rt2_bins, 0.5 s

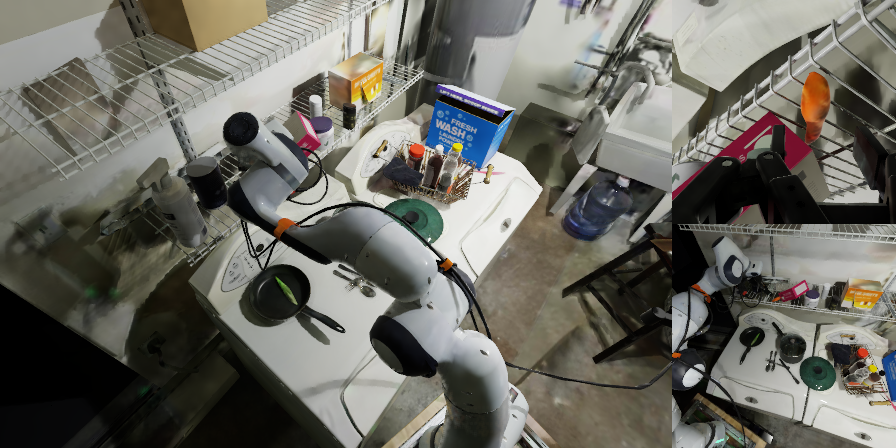R 783 37 387, 46 -30 -84, 56 83 1, 44. Camera 92 306 1056, 51 -36 -78, -58 -81 0

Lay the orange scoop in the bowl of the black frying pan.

0 128 128 128 128 128 128 123
